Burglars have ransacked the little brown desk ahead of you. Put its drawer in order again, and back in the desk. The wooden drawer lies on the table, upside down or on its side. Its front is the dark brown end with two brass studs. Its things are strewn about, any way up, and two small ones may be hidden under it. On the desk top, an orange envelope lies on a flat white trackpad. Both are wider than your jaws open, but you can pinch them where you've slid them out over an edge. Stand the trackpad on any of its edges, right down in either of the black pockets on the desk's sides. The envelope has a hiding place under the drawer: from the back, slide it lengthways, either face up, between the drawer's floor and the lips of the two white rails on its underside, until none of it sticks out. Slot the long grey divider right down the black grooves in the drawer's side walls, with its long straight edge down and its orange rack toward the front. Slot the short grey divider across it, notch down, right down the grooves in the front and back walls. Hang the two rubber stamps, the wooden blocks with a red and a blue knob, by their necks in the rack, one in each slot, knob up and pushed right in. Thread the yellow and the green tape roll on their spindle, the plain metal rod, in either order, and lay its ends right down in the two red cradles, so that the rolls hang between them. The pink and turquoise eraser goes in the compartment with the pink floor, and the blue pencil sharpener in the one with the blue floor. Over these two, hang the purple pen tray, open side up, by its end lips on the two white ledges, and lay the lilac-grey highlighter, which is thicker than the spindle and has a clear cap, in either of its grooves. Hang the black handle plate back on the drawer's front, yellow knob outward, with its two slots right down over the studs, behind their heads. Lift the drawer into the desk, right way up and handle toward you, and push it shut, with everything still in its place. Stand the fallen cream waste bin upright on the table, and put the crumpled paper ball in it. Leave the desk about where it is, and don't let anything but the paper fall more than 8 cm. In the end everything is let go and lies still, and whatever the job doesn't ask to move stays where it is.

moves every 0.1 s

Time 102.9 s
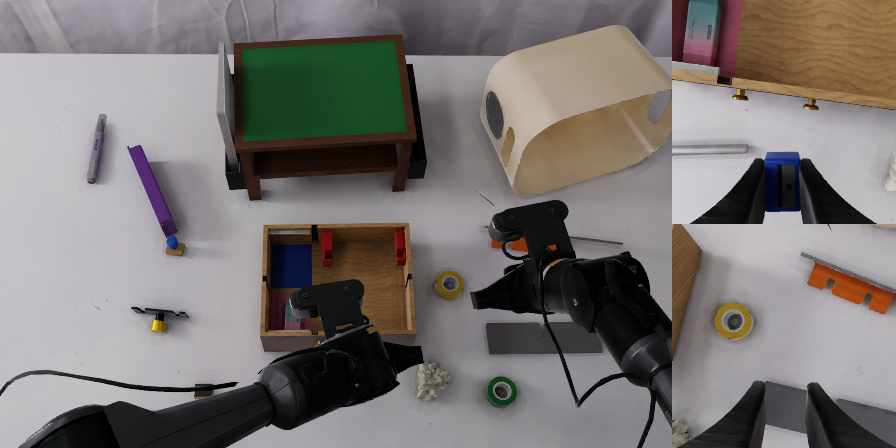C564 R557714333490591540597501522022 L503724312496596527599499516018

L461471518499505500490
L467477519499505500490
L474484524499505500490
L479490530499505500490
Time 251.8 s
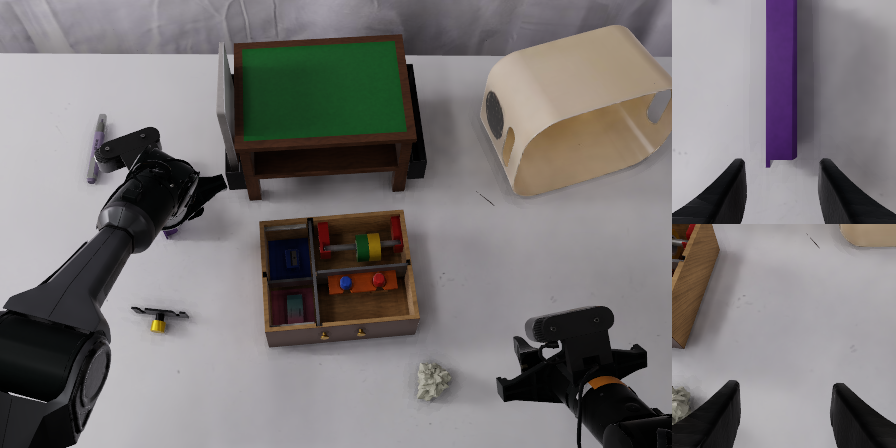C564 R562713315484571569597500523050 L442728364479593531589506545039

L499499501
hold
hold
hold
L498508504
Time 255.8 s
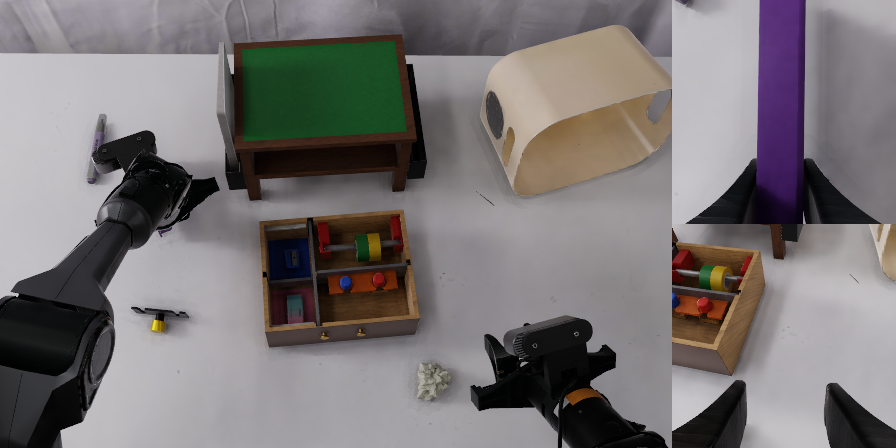C564 R549710315470557576595509531041 L438734368478593531590506544021

R456488498511494515493 L505472479500489490490
R465492498509496511500 L505478478500489490490
R466496498508497509493 L504482474499487489490
R464498497507497508493 L504484471498486488490
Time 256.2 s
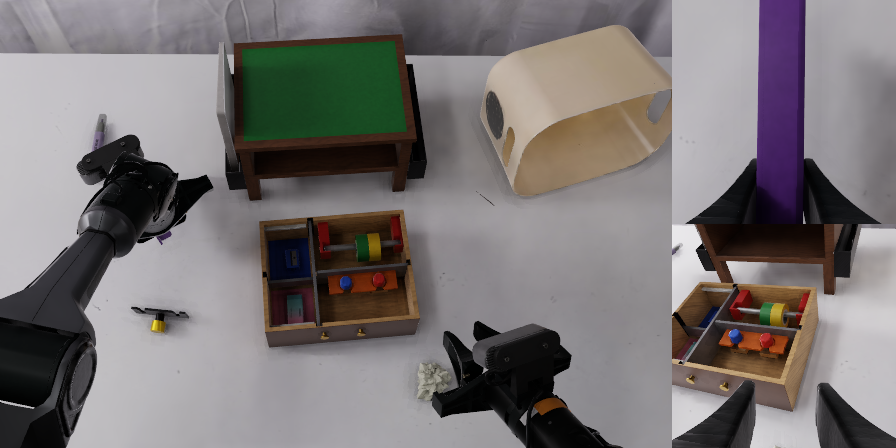C564 R537707315459546579591519536033 L439728362483594529586499552021

R464497498507496508500 L504484472499486488490
R463499498507497506493 L506483472499486487490
R460500498507498506493 L507483471499485487490
R462498498508499506500 L506484473499486487490
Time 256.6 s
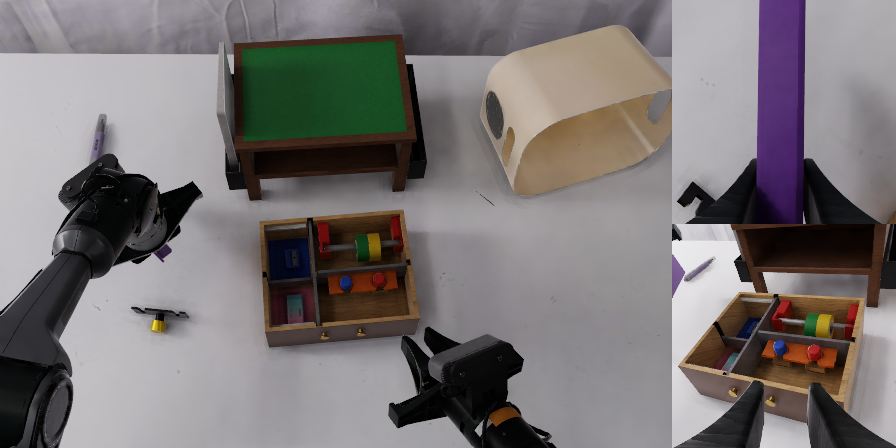C564 R524708314453539579588521542024 L441724353491596527577490563021

R462497500510501505492 L507484473499486487490
R459498499511502505493 L507484472499485487490
R462498499511502504500 L508485474499486487490
R477496499507502503500 L509484471499484486490
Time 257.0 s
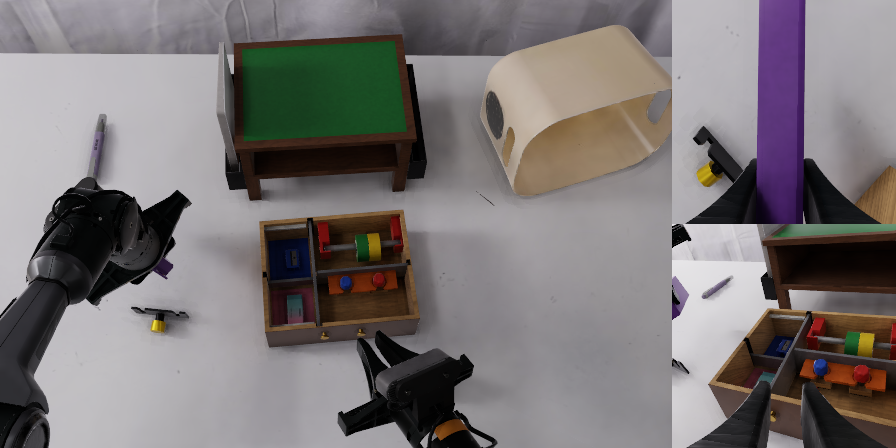C564 R511710313452529583588519544017 L442720344499597525565481574021

R490495500504501503500 L511482468499483484490
R497496500 L513481466499481482490
R499497499 L514481466499481481490
R498497499 L516482468498481480490
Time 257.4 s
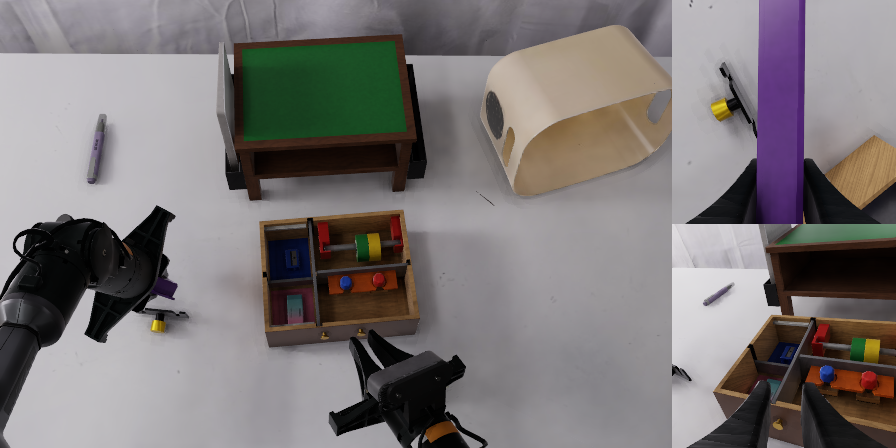C564 R509709314453526584588519543017 L446714333512596527543471585021

R499497499 L517483470498482480490
R499498499 L518483472498482480490
L519483474498482480490
L520484476497483479490
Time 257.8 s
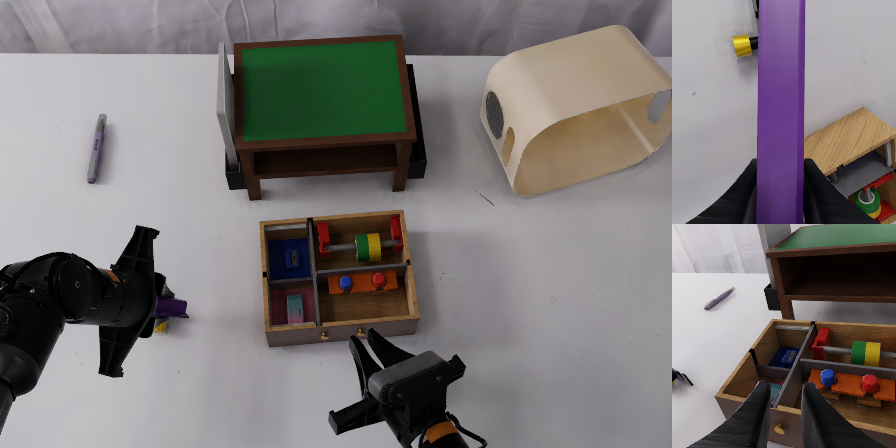C564 R509708314453525585588520543017 L450709324525592529519466592021

L522485478497484479490
L524485480496484479490
L525485482495484478490
L526486485494485478490
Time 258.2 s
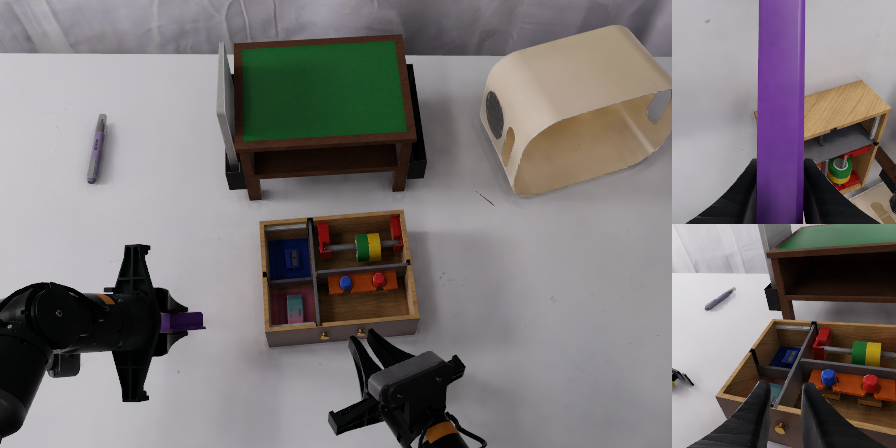C564 R509708314453525585588520543017 L457706318538587532495468594021

L528487487493487478490
L529488490491487478490
L531488492490488478490
L532488495489489478490
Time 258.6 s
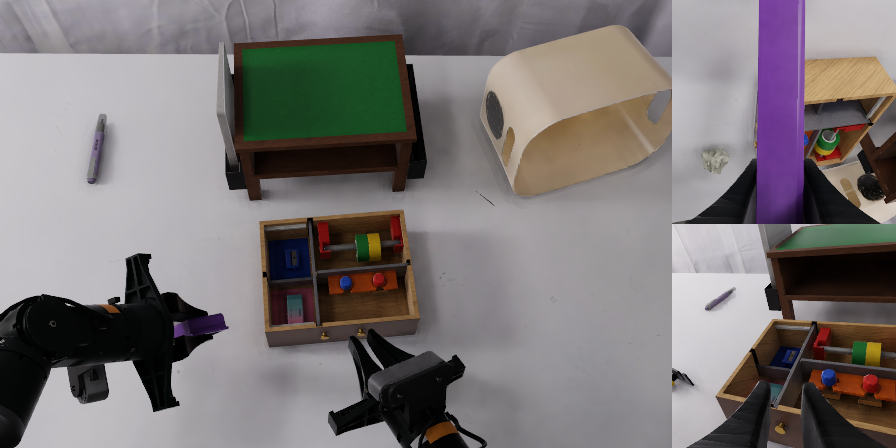C564 R508708314453525585588520543017 L464703316551580532474479594021

L533489496488490478490
L534490499486490478490
L534493501484491479490
L535495504483491479490
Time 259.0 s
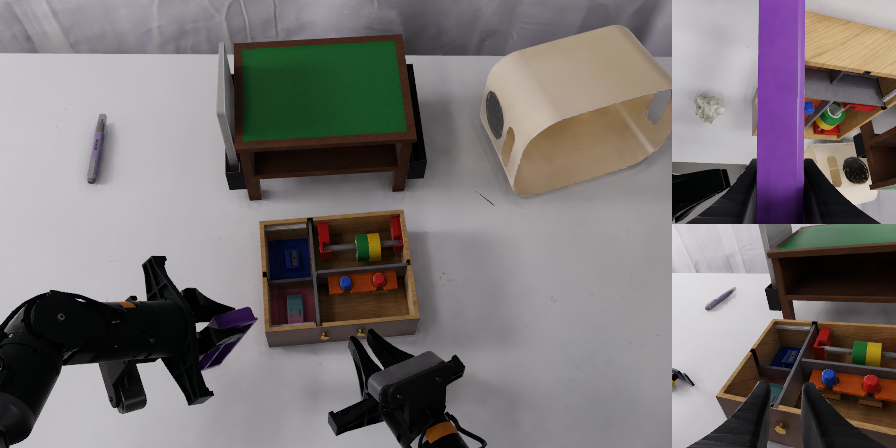C564 R508708314453525584588520544017 L472702316562573530461495592021

L536494506483492479490
L537492509482492480490
L537491512482492480490
L538491514482492481490
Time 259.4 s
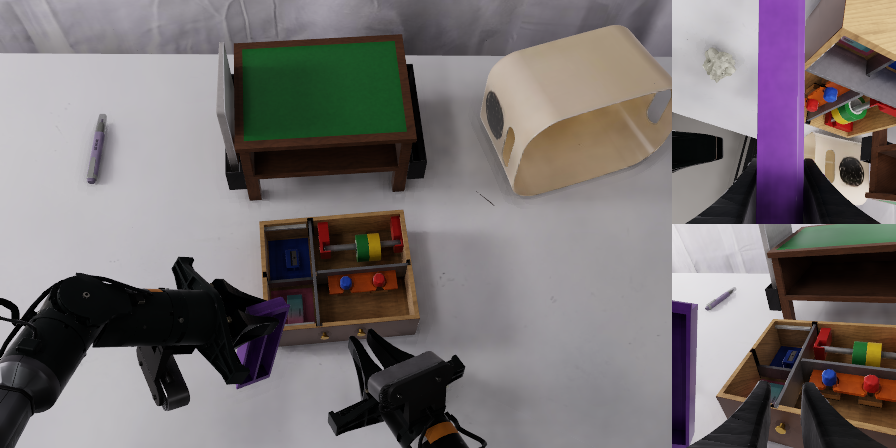C564 R508708314453525584588520544017 L483703319573564523453523585021

L539491515482492481490
L538492515483493482490
L534492514485494483490
L529492513487495485490
